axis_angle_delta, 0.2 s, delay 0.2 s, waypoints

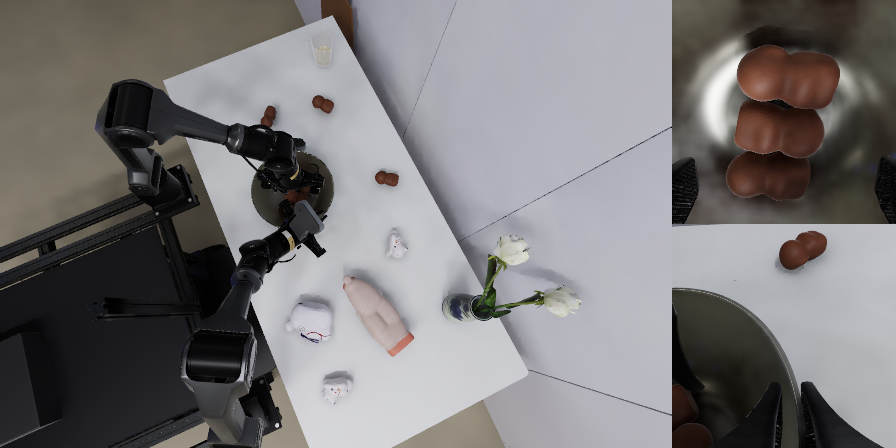R 339 60 87, 76 27 -58, 22 -96 -16, 9. L 307 155 85, 0 -5 -100, 85 -52 2, 92. Camera 279 -163 953, 10 21 -97, 91 -41 0

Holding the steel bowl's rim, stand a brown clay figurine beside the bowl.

right position: 0.0 0.0 0.0; rotation: 0.90 -0.31 -0.30 0.2; gripper: 0.4
left position: -0.1 -0.1 -3.2; rotation: 0.24 0.53 -0.82 7.0
